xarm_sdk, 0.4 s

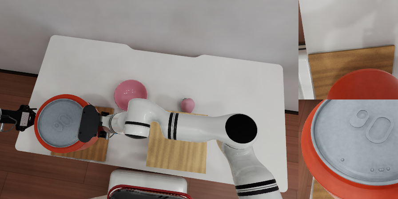R 270 210 84, 7 49 -87, 100 2 9, 0. L 262 434 93, 15 -42 -89, 99 -1 16, 0. Camera 167 13 829, 28 3 -96, 12 -99 0
right.set_servo_cartesian([269.7, 209.9, 84.3, 173.9, -29.0, 94.2])
right.set_gripper_position(0)
left.set_servo_cartesian([261.8, 433.7, 92.5, 169.6, 24.6, 85.3])
left.set_gripper_position(0)

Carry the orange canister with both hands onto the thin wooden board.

right.set_servo_cartesian([265.9, 234.4, 77.4, 173.8, -33.4, 94.4])
left.set_servo_cartesian([264.7, 415.6, 76.5, 169.0, 27.0, 84.1])
